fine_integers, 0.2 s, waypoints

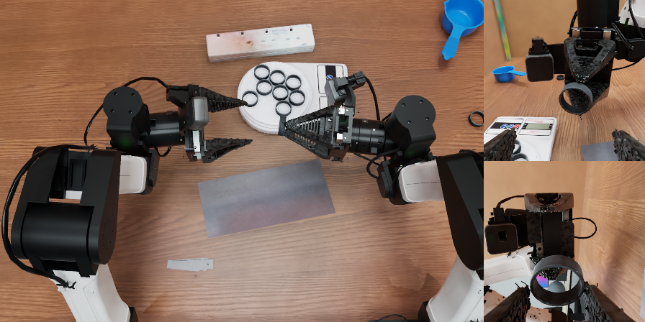R 336 -27 162, 15 99 -3, 7 -4 -100, 30. L 345 52 169, 6 -100 0, -100 -6 -7, 59. Camera 21 46 901, 33 1 -94, -2 -100 -1
33579,-2706,16220,-16001,609,-1746,3049,34528,5205,16885,12242,-12349,13055,5948

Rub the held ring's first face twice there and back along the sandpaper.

33760,-504,16967,-15766,197,160,0,34130,2914,16717,12205,-11978,12087,5992
